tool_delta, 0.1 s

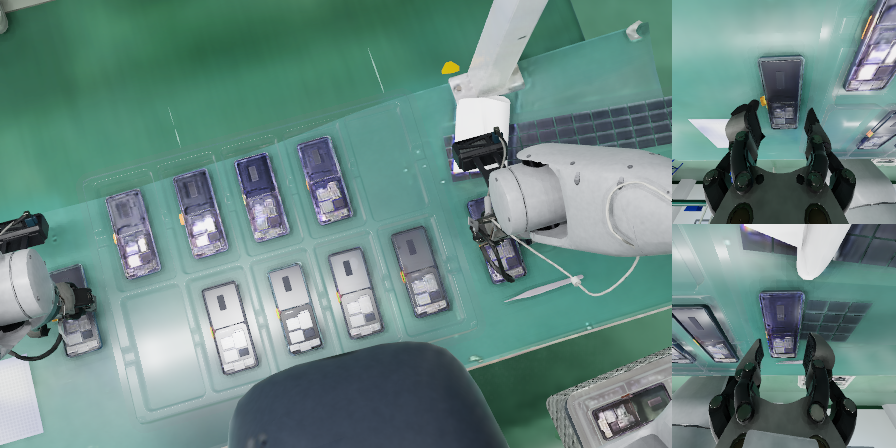R 234 1165 207, 0 100 0, 96 0 29, 58. L -372 1165 97, 0 100 1, 96 0 27, 58. Camera 1202, 0 98 18, 100 0 0

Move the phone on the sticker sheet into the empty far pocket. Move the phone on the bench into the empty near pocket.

R498499512500499500499 L499499512500499500499
